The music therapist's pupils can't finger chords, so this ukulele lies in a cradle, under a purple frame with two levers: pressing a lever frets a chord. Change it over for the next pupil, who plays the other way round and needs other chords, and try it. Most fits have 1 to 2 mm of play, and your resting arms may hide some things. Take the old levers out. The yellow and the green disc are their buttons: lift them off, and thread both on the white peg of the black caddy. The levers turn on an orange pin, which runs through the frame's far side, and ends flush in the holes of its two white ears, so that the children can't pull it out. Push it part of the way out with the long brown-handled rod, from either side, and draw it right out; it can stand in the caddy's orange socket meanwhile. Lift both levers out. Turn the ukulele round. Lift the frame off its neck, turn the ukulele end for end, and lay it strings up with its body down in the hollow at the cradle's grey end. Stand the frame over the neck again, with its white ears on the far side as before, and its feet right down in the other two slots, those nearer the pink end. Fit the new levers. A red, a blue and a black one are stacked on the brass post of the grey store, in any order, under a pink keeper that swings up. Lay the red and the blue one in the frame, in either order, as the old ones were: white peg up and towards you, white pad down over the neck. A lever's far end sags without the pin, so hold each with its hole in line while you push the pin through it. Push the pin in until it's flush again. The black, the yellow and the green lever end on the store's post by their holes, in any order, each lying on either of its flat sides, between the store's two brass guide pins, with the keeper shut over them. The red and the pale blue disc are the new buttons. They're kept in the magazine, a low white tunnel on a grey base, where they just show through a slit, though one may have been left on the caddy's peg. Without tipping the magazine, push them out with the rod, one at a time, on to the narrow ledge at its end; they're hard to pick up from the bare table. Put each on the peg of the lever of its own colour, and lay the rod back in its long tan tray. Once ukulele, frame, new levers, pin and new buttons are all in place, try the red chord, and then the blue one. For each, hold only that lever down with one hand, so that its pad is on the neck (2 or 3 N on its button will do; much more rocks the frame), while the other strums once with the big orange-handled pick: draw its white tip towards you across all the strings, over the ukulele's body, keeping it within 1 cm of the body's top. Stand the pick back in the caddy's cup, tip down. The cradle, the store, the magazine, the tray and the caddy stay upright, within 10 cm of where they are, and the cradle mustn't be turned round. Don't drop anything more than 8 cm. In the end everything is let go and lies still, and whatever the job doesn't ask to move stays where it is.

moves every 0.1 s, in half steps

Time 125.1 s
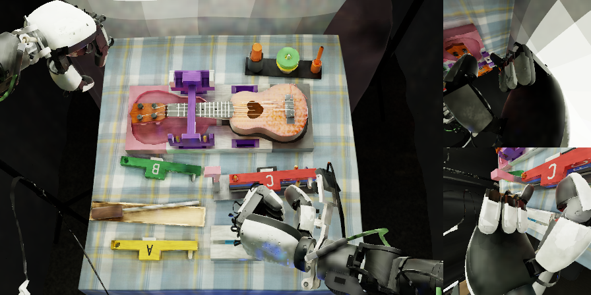C570 R517697301501582557600500498042 L440686355545587479543500590025

R499532519
R498530517
R497518511
R497510506
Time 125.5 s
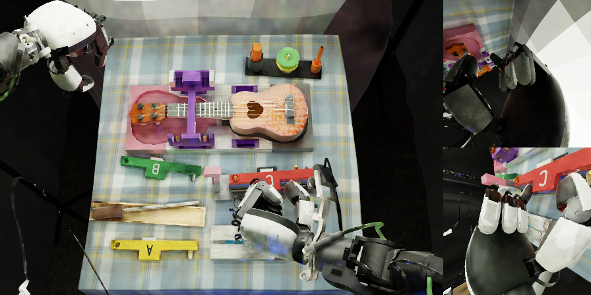C570 R517702304502582557600499498042 L440686355545587479543500590025

R498506504501500502460
R498504501501500502460
R500504500500500500469
R500502500498500501469
